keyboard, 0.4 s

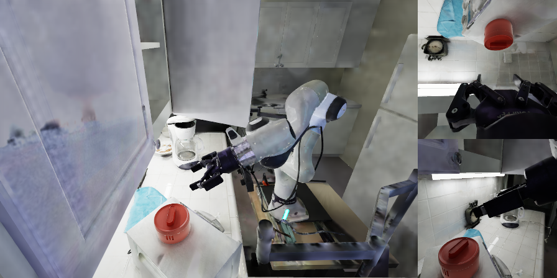R -58 399 505, -87 49 -4, 4 0 -100, 88. Camera 999, 0 45 89, 100 0 0

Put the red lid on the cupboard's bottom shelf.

> a7 f7 s7 x1
